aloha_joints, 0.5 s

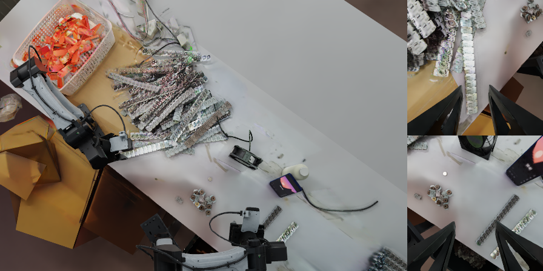R joints -31 97 82 -75 -23 -83, 295 -381 152, 20 33 -92, 79 -61 -4, 68. L joints -87 49 28 -45 -21 -62, 70 93 78, 37 -35 -86, -39 -90 20, 46. Camera 251 -194 1323, 9 13 -99, 83 -56 0
[-1.511, 0.859, 0.483, -0.793, -0.360, -1.079, 0.47, -0.547, 1.700, 1.431, -1.302, -0.397, -1.449, 0.69]

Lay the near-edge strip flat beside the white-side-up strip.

[-1.490, 0.955, 0.414, -0.574, -0.411, -1.119, 0.46, -0.547, 1.700, 1.431, -1.302, -0.397, -1.449, 0.70]
